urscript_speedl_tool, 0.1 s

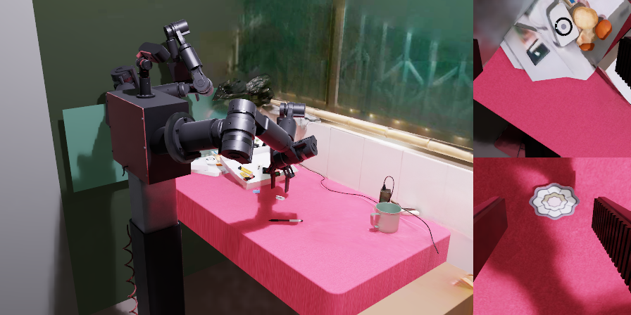R 192 809 1820, 0 100 0, 81 0 -58, 61. L -235 503 2192, 22 95 20, 95 -17 -25, 86. Camera 861, 0 34 94, 100 0 0

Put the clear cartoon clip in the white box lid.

speedl(in_tool([-0.002, -0.003, 0.000, 0.00, 0.00, 0.00]), a=5) # right
rq_move(69) # right
speedl(in_tool([0.000, 0.000, 0.000, 0.00, 0.00, 0.00]), a=5) # left
rq_move(0) # left
